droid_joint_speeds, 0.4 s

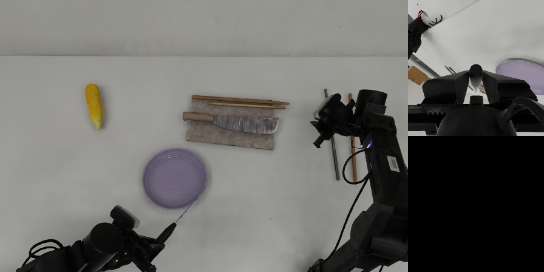R joints -14 102 86 -42 -29 -56, 448 -336 118, 54 37 -75, -71 69 -17, 15. L joints -59 36 43 -52 6 -35, 89 107 153, 26 -66 -70, 52 71 -48, 20. Camera -3 -10 892, 46 1 -89, 1 -100 -1

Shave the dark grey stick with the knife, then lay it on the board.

[-0.13, -0.39, -0.68, 0.42, 0.22, 0.59, 0.72, 0.00, 0.00, 0.00, 0.00, 0.00, 0.00, 1.00]
